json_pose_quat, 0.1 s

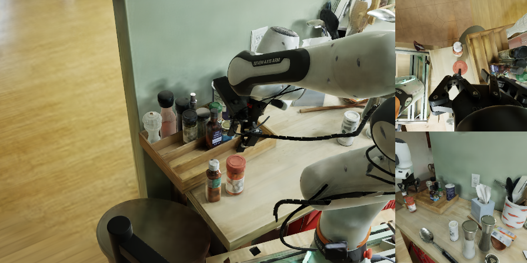R 304 166 163, 3 29 -96, 100 6 5, 63. Camera -539 495 984, 73 -19 -66, -26 -97 -1
{"arm": {"position": [0.304, 0.166, 0.163], "rotation": [0.090, -0.676, -0.723, -0.115], "gripper": 0.063}}

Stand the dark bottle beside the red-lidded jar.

{"arm": {"position": [0.348, 0.175, 0.184], "rotation": [0.075, -0.690, -0.716, -0.073], "gripper": 0.045}}
